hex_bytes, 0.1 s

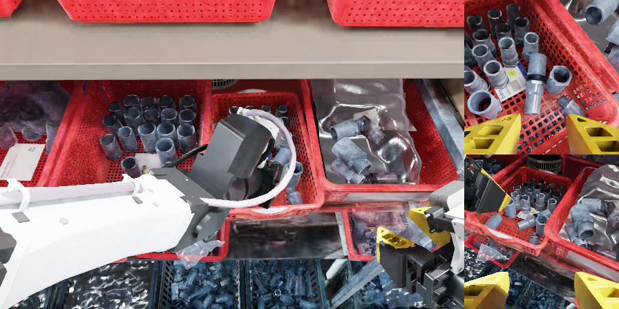R 217 393 168, -37 44 82, 89 -7 45, 47. L 55 473 313, 43 63 65, 87 -11 -48, 34. Camera 617, 0 81 58, 100 0 0

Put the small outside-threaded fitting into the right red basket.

8028047FE8008008008067F280C861809788742A43
